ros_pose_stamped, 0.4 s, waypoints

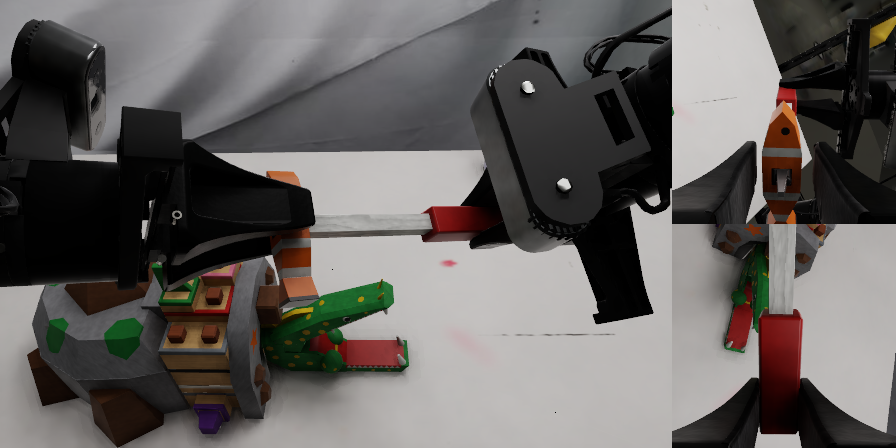R 259 -109 254, 37 44 -82, 87 15 47, 20. L 214 29 303, 34 -87 -35, -36 -46 81, 32. Camera 27 -15 471, 73 4 -68, 0 -100 -5
right_pose: {position: {x: 0.2593, y: -0.1091, z: 0.2542}, orientation: {x: 0.578, y: 0.759, z: 0.299, w: 0.015}}
right_gripper: {position: 0.0198}
left_pose: {position: {x: 0.2135, y: 0.0286, z: 0.3028}, orientation: {x: 0.819, y: -0.066, z: 0.247, w: 0.513}}
left_gripper: {position: 0.0318}

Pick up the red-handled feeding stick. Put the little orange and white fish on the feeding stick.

right_pose: {position: {x: 0.2592, y: -0.1118, z: 0.2536}, orientation: {x: 0.582, y: 0.757, z: 0.297, w: 0.017}}
right_gripper: {position: 0.0081}
left_pose: {position: {x: 0.1992, y: 0.0680, z: 0.3191}, orientation: {x: 0.819, y: -0.068, z: 0.248, w: 0.513}}
left_gripper: {position: 0.0315}
